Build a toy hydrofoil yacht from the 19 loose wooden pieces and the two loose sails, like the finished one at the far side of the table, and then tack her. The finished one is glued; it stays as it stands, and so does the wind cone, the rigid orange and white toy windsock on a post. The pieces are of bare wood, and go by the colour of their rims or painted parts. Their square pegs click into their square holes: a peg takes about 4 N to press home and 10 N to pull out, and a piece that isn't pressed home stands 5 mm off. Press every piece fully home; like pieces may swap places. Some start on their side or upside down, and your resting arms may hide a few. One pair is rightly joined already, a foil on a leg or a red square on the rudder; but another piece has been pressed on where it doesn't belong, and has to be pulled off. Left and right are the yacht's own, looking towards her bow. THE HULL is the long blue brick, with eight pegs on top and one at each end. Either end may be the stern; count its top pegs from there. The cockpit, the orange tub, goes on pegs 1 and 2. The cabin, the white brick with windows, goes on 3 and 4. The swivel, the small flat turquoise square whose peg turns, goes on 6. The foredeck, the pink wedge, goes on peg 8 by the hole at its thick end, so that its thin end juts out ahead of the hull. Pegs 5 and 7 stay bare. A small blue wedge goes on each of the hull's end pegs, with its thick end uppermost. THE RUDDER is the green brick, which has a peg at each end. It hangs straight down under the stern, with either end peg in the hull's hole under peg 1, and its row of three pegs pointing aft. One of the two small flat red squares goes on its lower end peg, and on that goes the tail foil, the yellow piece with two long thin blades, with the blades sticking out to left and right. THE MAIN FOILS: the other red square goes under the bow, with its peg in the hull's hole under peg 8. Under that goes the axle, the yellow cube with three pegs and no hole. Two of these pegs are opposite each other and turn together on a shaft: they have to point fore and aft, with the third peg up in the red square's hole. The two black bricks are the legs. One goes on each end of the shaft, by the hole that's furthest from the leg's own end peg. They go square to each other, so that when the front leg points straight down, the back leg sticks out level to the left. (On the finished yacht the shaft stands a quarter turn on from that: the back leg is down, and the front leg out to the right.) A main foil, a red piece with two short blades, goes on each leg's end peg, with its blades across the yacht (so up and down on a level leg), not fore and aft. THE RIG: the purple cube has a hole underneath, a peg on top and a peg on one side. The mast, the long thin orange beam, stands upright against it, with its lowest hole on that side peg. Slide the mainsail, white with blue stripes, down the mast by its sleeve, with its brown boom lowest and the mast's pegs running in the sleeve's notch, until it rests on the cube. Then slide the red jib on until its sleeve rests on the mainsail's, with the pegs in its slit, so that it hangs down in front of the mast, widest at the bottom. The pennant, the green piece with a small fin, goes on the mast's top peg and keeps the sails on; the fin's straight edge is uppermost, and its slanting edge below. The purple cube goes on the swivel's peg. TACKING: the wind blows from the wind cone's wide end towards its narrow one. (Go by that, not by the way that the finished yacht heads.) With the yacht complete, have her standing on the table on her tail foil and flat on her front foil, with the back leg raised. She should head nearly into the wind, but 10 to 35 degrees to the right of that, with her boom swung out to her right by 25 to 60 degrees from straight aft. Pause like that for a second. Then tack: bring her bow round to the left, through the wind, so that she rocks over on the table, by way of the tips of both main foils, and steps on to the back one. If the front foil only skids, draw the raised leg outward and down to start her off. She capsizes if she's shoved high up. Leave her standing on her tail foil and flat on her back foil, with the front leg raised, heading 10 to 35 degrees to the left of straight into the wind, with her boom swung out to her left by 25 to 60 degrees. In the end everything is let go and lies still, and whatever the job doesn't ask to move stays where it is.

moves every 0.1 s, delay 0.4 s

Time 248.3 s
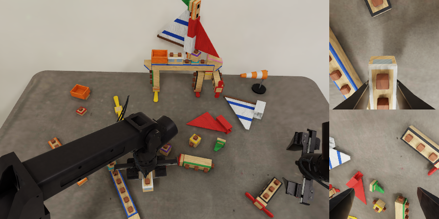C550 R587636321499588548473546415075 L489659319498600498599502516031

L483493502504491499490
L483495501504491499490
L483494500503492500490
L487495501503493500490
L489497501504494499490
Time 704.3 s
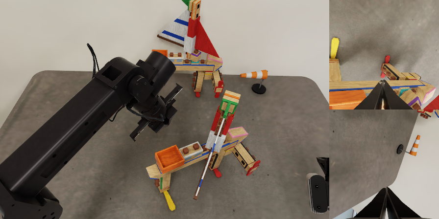C550 R598618316508562578478425562000 L508617338531591529569457559000

L504491483506501502500
L508491478507503502500
L511490475507505502500
L511490476507506501500
L510492475507506502500
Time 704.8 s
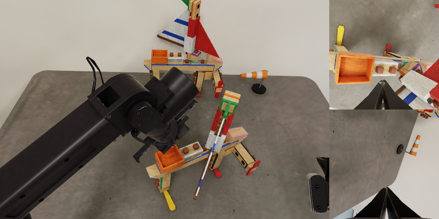C550 R598618316508562578478425562000 L512611322528589536573456551000

L509493478506506502500
L509495477506508502500
L509498475506509503500
L510499475506511504500
L509502478506512504500
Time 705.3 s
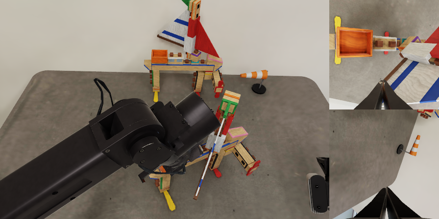C550 R598618316508562578478425562000 L519608309532587538580454538000

L507506483505511504500
L507506487504511504500
L505503493504507502500
L504504495503506502500
L503505496502505502500
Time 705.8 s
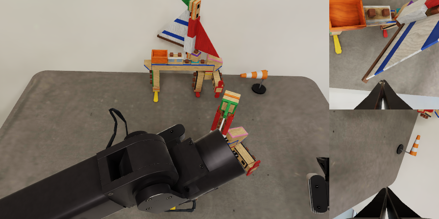C550 R598618316508562578478425562000 L523610296534587536588457519000

L503505496502505502500
L502503498502504501500
L503503499502502500500
L503503501502502500500
L503504502
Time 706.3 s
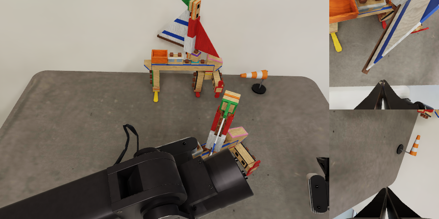C550 R598618316508562578478425562000 L525614292534588534592461507000

L503504502501501500500
L502504502501501500500
L501502502
L501499502
L501497502
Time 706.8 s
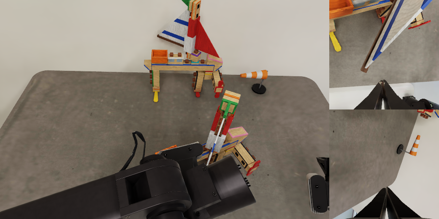C550 R598618316508562578478425562000 L527616291534588533593462504000

L500497502
L500498503
L500498503
L500497502
L499498502
L499498502
hold
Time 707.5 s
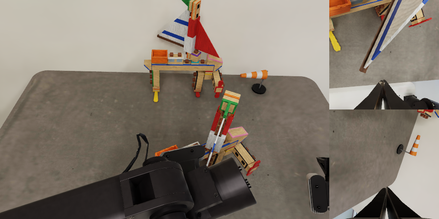C550 R598618316508562578478425562000 L527617291535588532593463503000

hold
hold
hold
L503508503
L506516507
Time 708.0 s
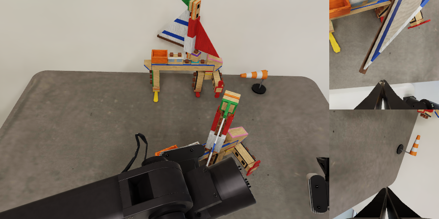C550 R598618316508562578478425562000 L527617292535588534593462503000

L509522509
L510522510
L503515508
L494508507
L485503507
L481501507
L477501510
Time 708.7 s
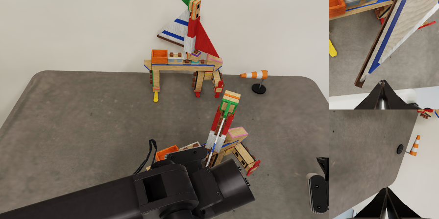C550 R598618316508562578478425562000 L529625296534588534593463503000

L474501512
L473501515
L474501517
L477501519
L478501520
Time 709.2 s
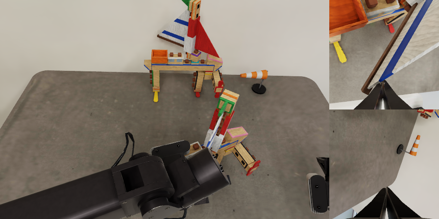C550 R598618316508562578478425562000 L520625301534587535593462504000

L480501522
L482501523
L485501525
L486500526
L489500528
